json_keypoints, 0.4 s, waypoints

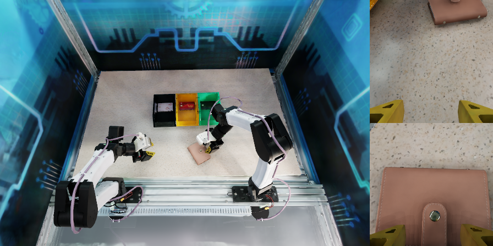R 214 -86 46, -33 55 -77, 85 52 0, 40. L 189 163 86, 22 -81 -55, -96 -27 0, 40. Camera -166 0 942, 50 1 -86, 0 -100 -1
{"right": {"points": [253.8, -152.0, 137.8, 188.3, -102.2, 45.5, 239.6, -70.6, 45.7]}, "left": {"points": [162.7, 259.5, 152.1, 160.2, 154.7, 86.5, 218.1, 170.6, 86.3]}}

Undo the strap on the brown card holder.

{"right": {"points": [245.8, -140.0, 133.4, 185.3, -89.7, 37.9, 237.7, -59.9, 39.4]}, "left": {"points": [162.7, 259.5, 152.0, 160.5, 154.8, 86.4, 217.9, 170.6, 86.2]}}
